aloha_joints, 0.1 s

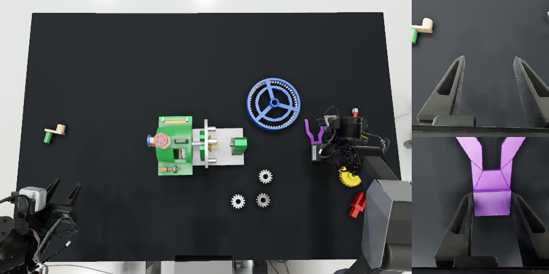R joints -3 102 -79 29 2 -4, 402 -346 13, 19 0 -98, 4 -100 0, 34. L joints 24 51 -34 -3 -32 10, 297 341 190, 78 -12 -62, -15 -99 0, 46. Camera 325 3 853, 14 0 -99, 0 -100 0
[0.426, 0.883, -0.591, -0.057, -0.554, 0.173, 0.49, -0.059, 1.785, -1.371, 0.513, 0.034, -0.074, 0.36]

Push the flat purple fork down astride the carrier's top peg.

[0.363, 0.892, -0.610, -0.037, -0.523, 0.148, 0.26, -0.061, 1.771, -1.408, 0.564, 0.037, -0.073, 0.00]
